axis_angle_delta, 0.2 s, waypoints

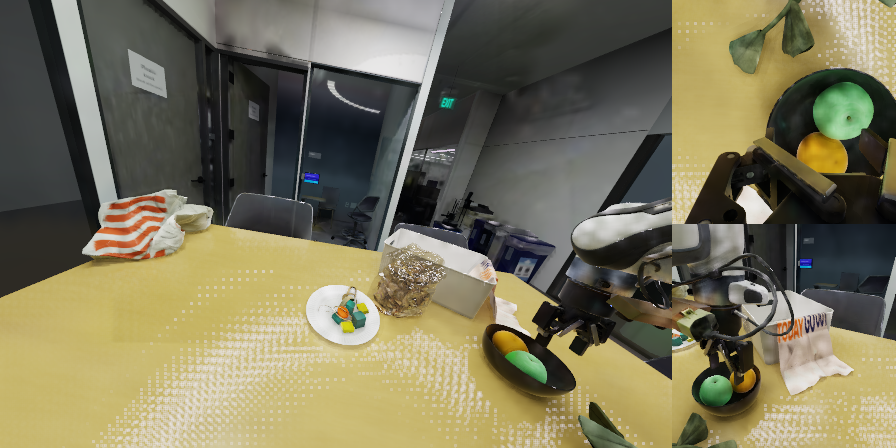R 364 -99 115, -10 6 -99, 14 99 5, 83. Camera 87 515 444, 94 -13 -32, -8 -98 17

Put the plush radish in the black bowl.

position: -9.5 -0.1 -0.6; rotation: 0.80 0.43 0.43 9.3; gripper: 8.5
